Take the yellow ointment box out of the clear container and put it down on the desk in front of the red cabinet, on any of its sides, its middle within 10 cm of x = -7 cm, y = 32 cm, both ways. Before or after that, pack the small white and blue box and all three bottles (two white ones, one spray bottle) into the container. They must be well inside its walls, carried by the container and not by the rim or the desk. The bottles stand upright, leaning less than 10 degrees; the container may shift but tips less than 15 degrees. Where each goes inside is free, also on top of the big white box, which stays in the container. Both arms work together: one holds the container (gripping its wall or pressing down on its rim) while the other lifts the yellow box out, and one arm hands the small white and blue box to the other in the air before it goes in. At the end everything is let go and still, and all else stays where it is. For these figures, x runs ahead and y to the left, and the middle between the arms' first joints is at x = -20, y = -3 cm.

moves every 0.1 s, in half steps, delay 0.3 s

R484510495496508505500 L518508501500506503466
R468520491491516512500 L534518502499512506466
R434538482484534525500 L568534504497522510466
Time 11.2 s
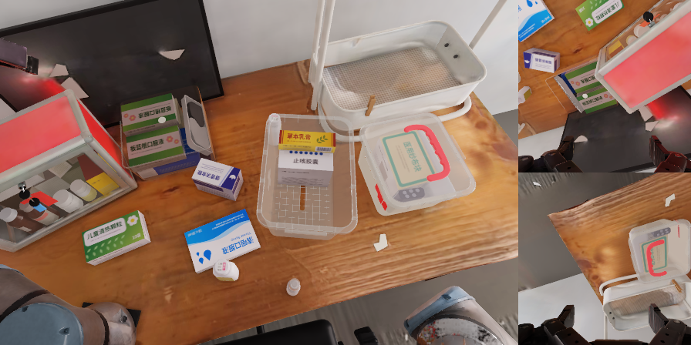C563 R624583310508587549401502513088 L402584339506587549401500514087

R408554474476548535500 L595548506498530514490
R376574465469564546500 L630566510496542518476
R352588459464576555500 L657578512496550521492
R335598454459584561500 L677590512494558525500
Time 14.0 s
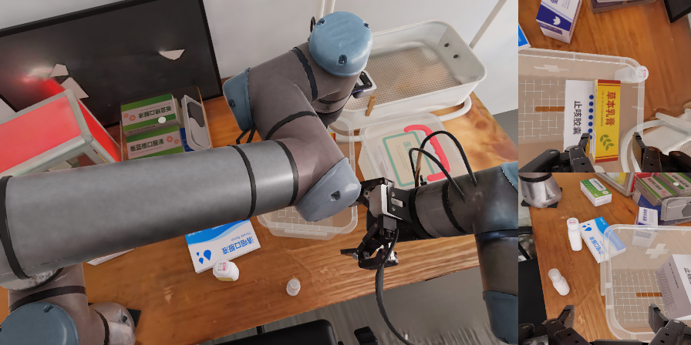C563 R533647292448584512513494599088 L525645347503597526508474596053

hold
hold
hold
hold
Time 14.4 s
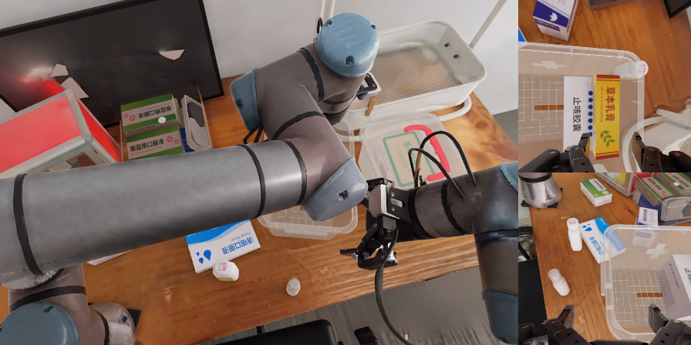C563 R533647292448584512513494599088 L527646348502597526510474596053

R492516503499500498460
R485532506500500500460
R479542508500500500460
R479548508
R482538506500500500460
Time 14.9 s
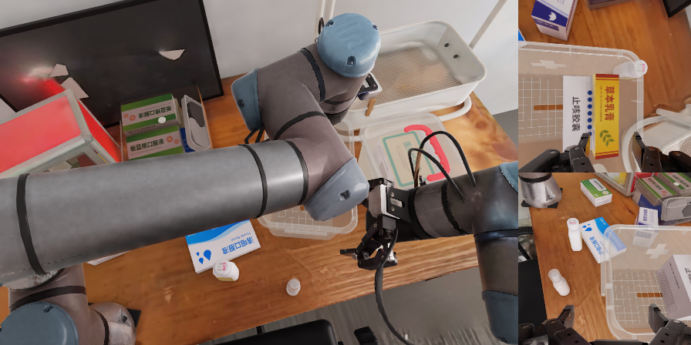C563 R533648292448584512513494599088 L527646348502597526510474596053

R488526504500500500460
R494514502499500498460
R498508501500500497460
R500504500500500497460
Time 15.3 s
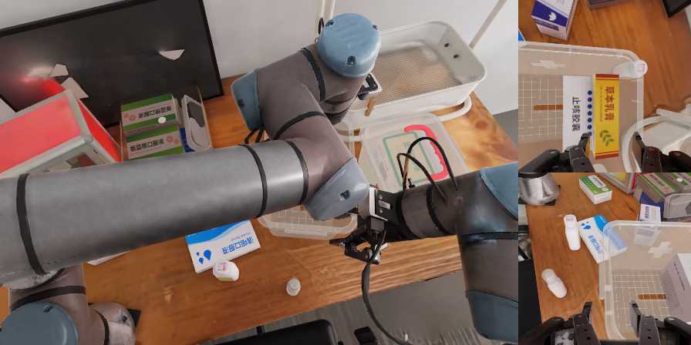C563 R530652293447584512513494599047 L527646348502597526510474596053

R500502500502500499470
R500498500500500500486
R500496500500500500493
R500496500500500500495
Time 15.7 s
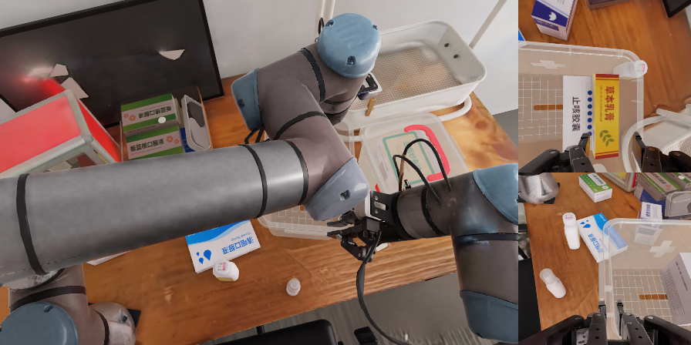C563 R530654293448585512513494599011 L527646348502597526510474596053

R500496500500500500495
R500496500500500500495
R500496500
R500496500
R501496502
R501496502
hold
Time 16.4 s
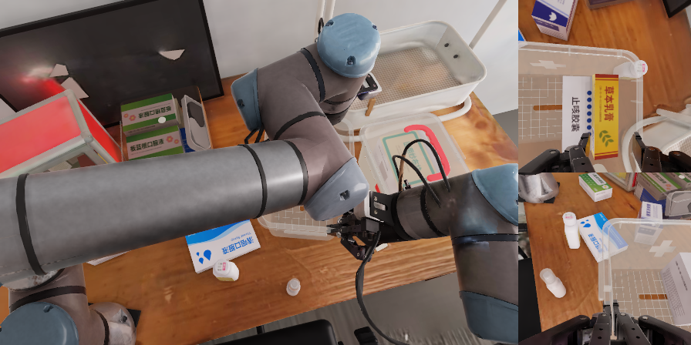C563 R530654293448585512513494599005 L527646348502597526510474596053

hold
hold
hold
hold
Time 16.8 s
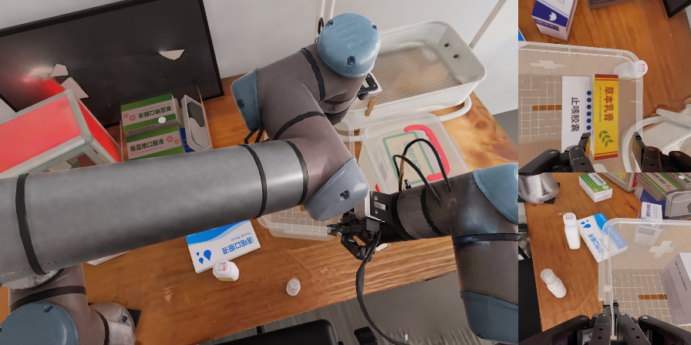C563 R530653293448585512513494599005 L527646348502597526510474596053

L490514503
L482528506
L472544509
L464558512
L469566508
L475574506
L484568505
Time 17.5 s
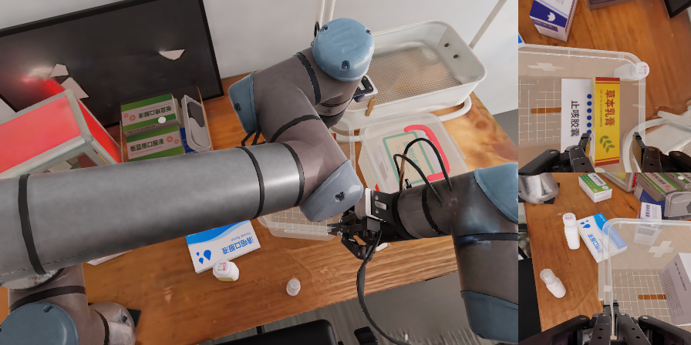C563 R530653293448585512513494599005 L525648348502597526510474596053

L490560503
L492542493488498501500
L494526482478498501500
L495518474468498504500
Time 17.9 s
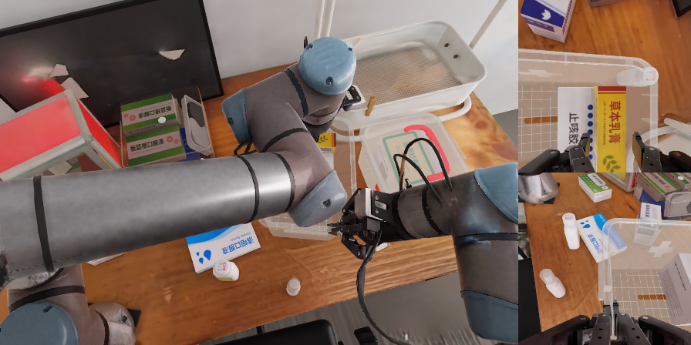C563 R530653293448585512513494599005 L522656349503597526510474596053

L498510467462500503500
L498508467461500504500
L498510467461500504500
L499508476470500503500
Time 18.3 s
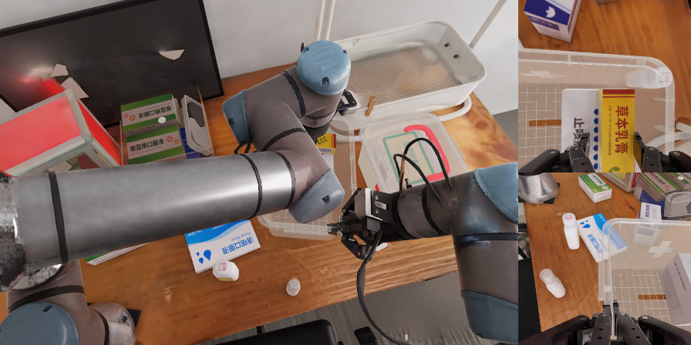C563 R530653293448585512513494599005 L521660347502598519509481598053

L498506484480500503500
L498504491488500501500
L499504496
hold
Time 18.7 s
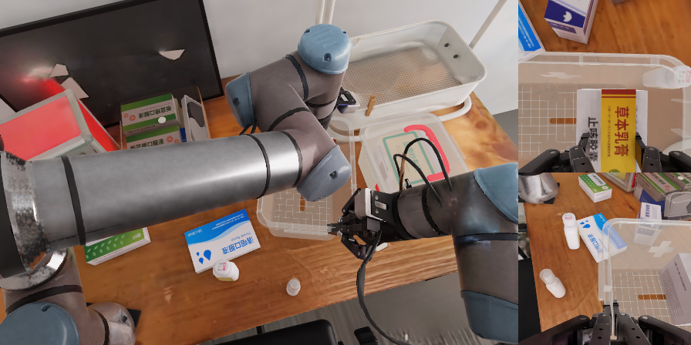C563 R530653293448585512513494599005 L521661344500600504510496599053

hold
hold
L501500502500500500460
L501500502500500500460
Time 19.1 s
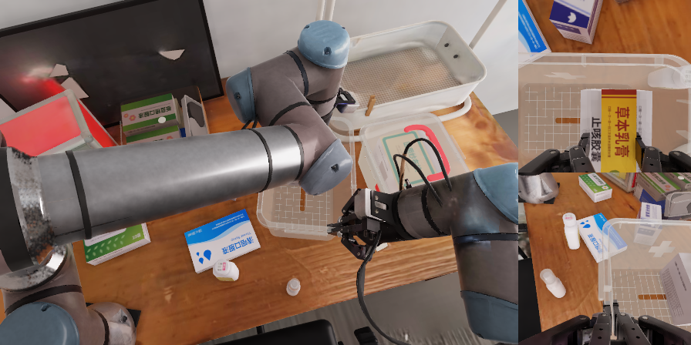C563 R530653293448585512513494599005 L521661343500600500510500600053

L501498502500500500460
hold
L500498500500500500460
L500498500500500500466
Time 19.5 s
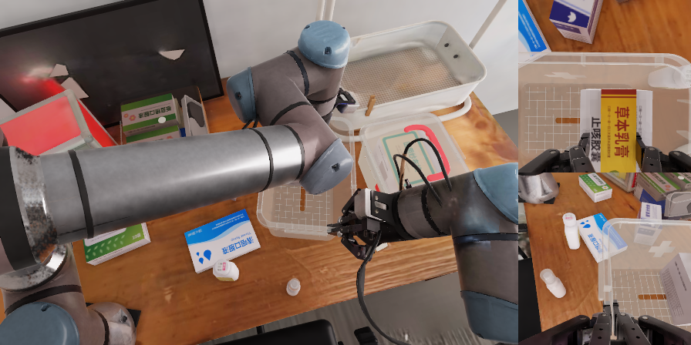C563 R530653293448585512513494599005 L521661343500600500510500600049

L500478500500500500466
L500460500500500500466
L497420500
L496384498
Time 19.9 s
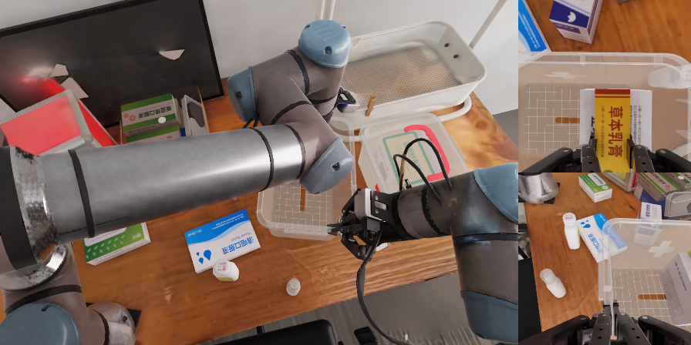C563 R530653293448585512513494599005 L521661343500600500510500600033

L464360485502488499490
L431348472502478499490
L384374455502454499490
L347406440500434500490
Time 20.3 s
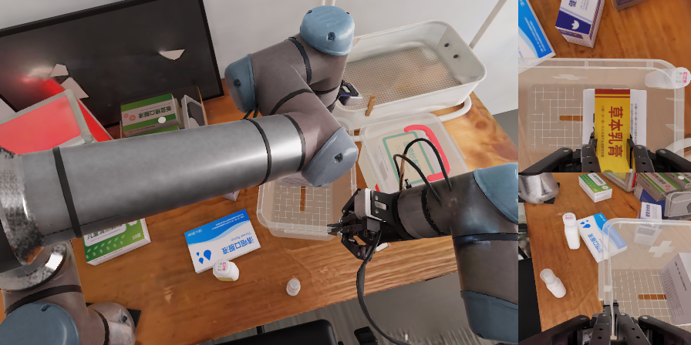C563 R530653293448585512513494599005 L521654343500600499510501600033

L316444428500418500490
L300468420500408500490
L295482417500406500490
L295490417500404500490
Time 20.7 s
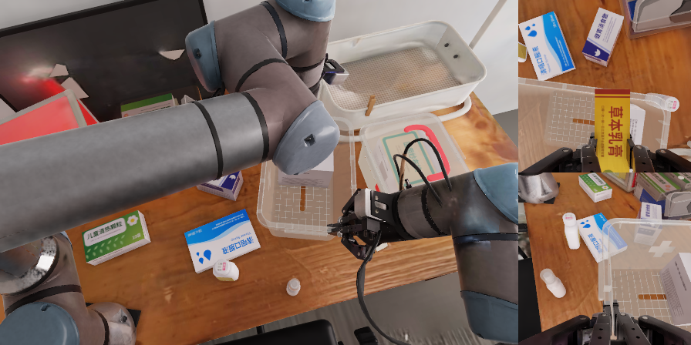C563 R530653293448585512513494599005 L509638338500600500494500600033

L305494421500410500490
L319496426500416500490
L342498436500426500490
L363498445500436500490
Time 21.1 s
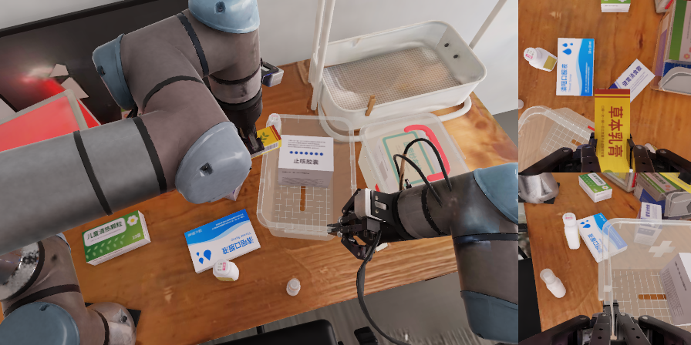C563 R530653293448585512513494599005 L485634329500600500456500590033

L392500456500450500490
L416500465500460500490
L445500477500474500490
L466502485500484500490
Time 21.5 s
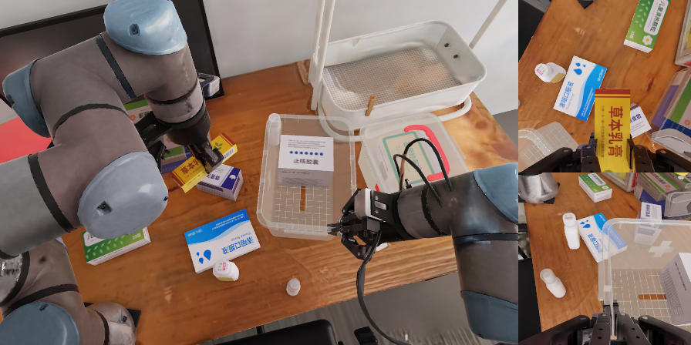C563 R530653293448585512513494599005 L466634321500600500430500571033

L481502492500492500490
L489502496
L495502496
L496502498
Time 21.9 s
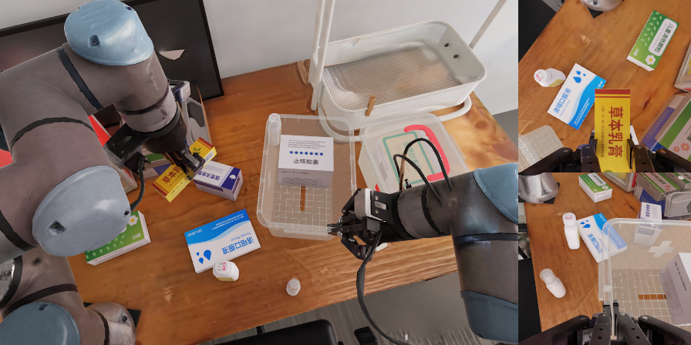C563 R530653293448585512513494599005 L458633318500600500421500562033

hold
hold
hold
hold
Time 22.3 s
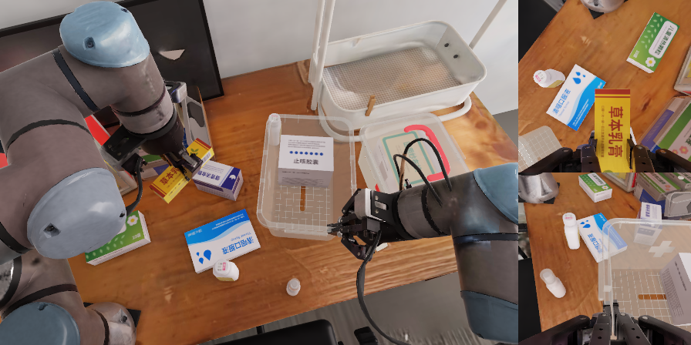C563 R530653293448585512513494599005 L457634318500600500421500561033

hold
R500500500500500500540 L492514489500492500490
R500500500500500500540 L482530476500484500490
R500500500500500500540 L463560450500468500490
R500500500500500500540 L449586428500456500490
R498480497500500500539 L429616406500440500490
R495462494500500500522 L417640390500430500490
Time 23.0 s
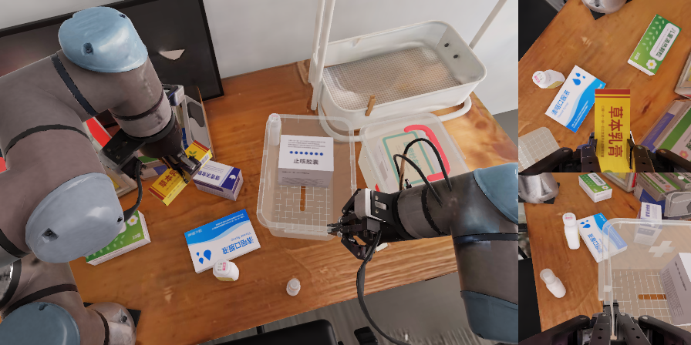C563 R530653293448585512513494599008 L456635316500600500419500558033

R476448471497500490507 L411658382500424500490
R457440450495500476505 L410670380500420500490
R438460421490498450500 L418670394500434500490
R423482401486498428500 L429666409500448500490
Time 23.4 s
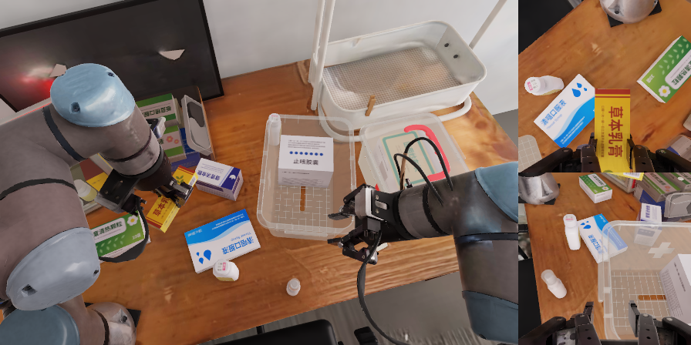C563 R529652292448585512513494599046 L448648306500600500408500539033

R419506396483498418500 L447650433500466500490
R420524397484498412500 L460634450500480500490
R430536410489498428500 L476606468500490500490
R437546423493498445500 L486582481
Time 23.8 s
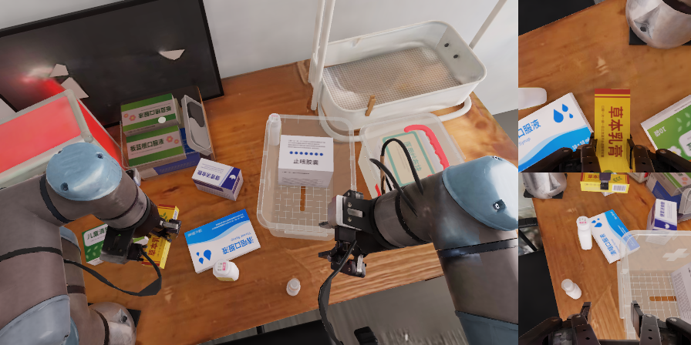C563 R523647284464593507511497599050 L438668293500600500401500511033

R452548443496498465500 L492552489
R467550460498498481500 L495532494
R480538477500498490500 L498516497
R489524488 L499508498
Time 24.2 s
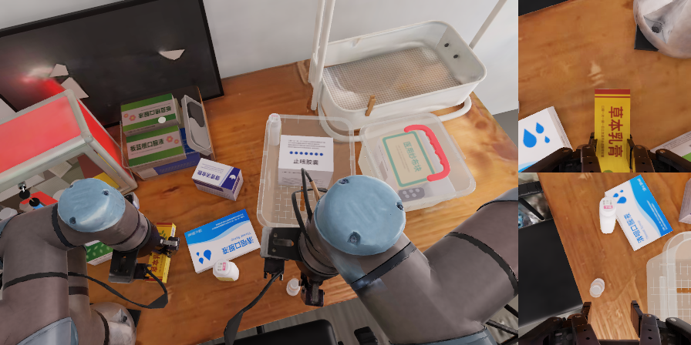C563 R514651273494600500510500600050 L434682288500600500400500505033

R495516494 L500504500
R499508496
R500506497
R502504499
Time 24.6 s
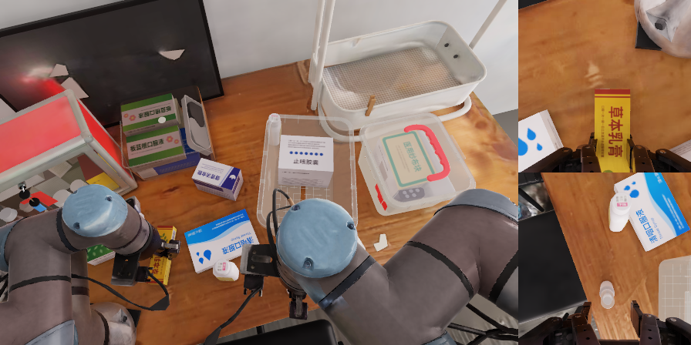C563 R511655269500600500509500600050 L434685287500600500400500505033

hold
hold
hold
hold
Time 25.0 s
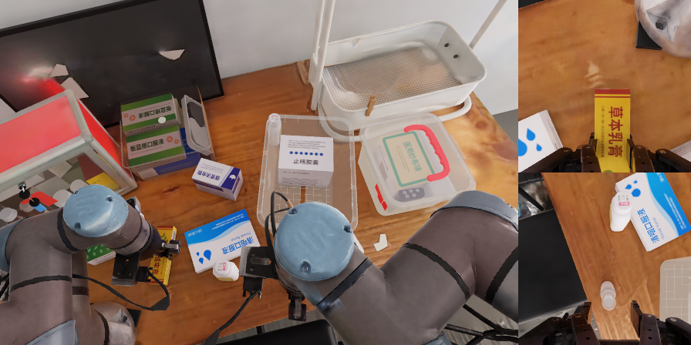C563 R511656269500600500509500600050 L434685288500600500400500505033

hold
R497516500 L500500500500500500521
R497534500 L500498500500500500521
R496564498 L500498500500500500521
R496586498 L500498500500500500520
R499596498 L502478499500500500520
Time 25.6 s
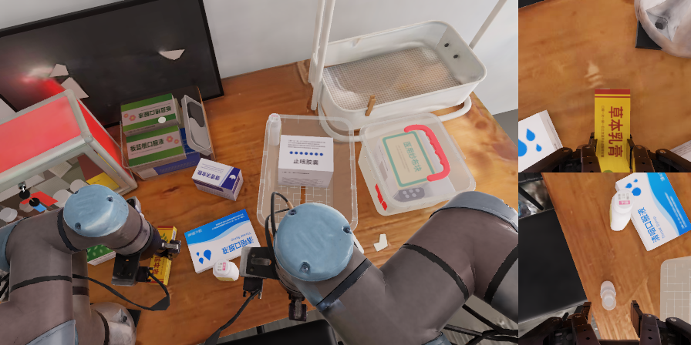C563 R511657269500600500509500600050 L434685288500600500400500505033

R499596498 L504458499500500500505
R499582498 L514420495
R499566498 L523390490
R500544500 L542358483
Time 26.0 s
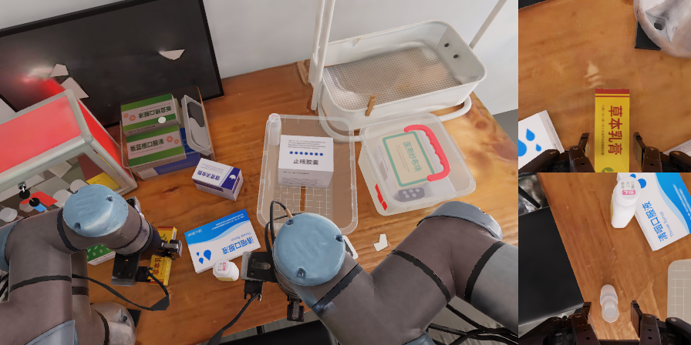C563 R510666269500600500509500600050 L434684287499600500400499505054

R500528500 L561334474500502500500
R500514500 L574334469500504500500
R500508500 L582340466500506500500
L580362467500506500500
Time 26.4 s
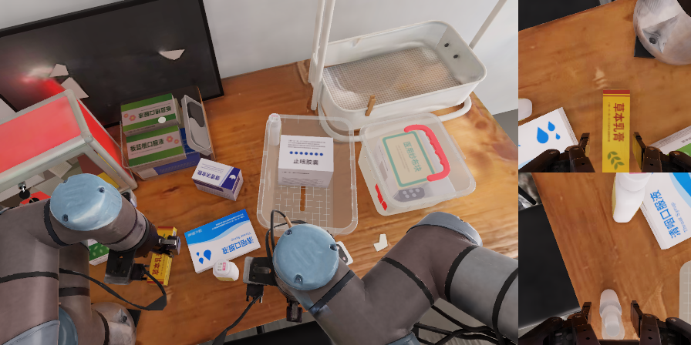C563 R510674269500600500509500600050 L437672287499600500400499505054

L576382468500506500500
L564410475
L552430479500504500500
L535454486
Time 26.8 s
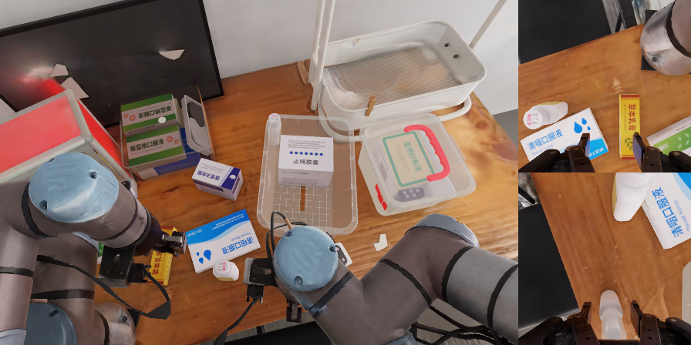C563 R510676269500600500509500600050 L446653283500600500400500507054

L523472490
L511486494
L506494498
L503498498
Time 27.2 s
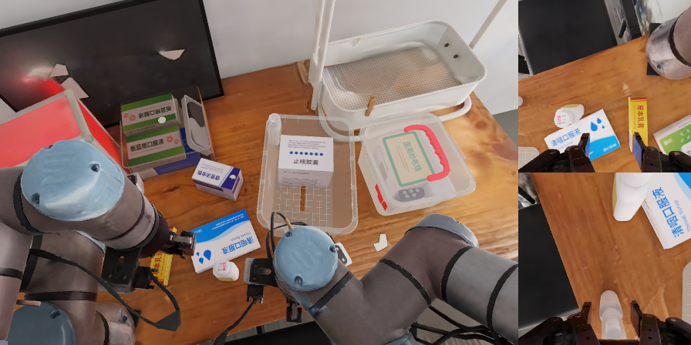C563 R510676269500600500509500600050 L452644280500600500400500508054

hold
hold
hold
hold
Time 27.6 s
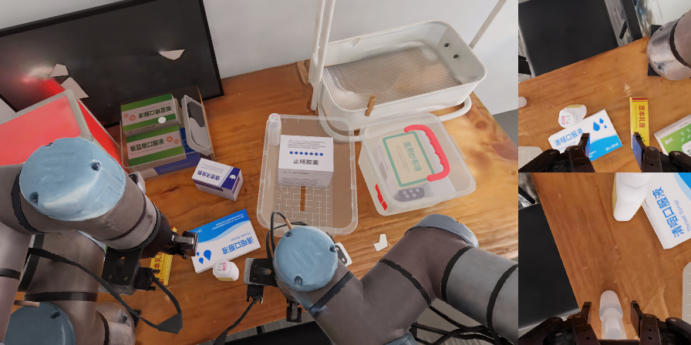C563 R510676269500600500509500600050 L453643280500600500400500509054

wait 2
R500498500500500500460
R500498500500500500460
R500498500500500500460
hold
R498498501500500500460
R498498501500500500472
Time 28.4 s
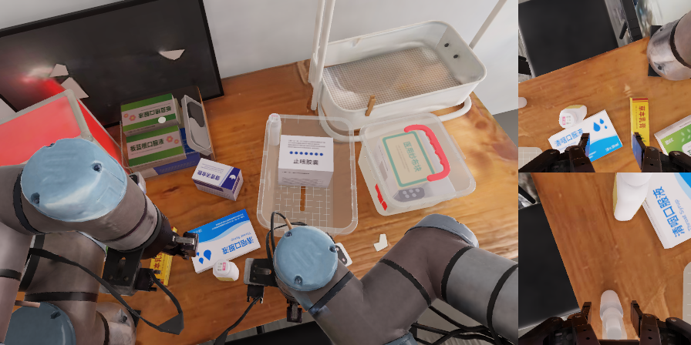C563 R511676268500600500509500600045 L454643280499600500400500509054

R498480501500500500472
R500462500500500500472
R500426500 L516502498
R500398500 L535504496
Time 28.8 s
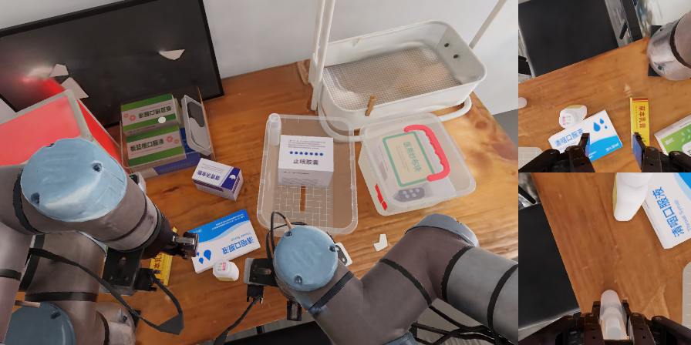C563 R510676269500600500509500600028 L454643280500600500400500509054

R503362508 L564528492
R508334514 L590552487
R520322540 L599566485
R530318563 L598578484
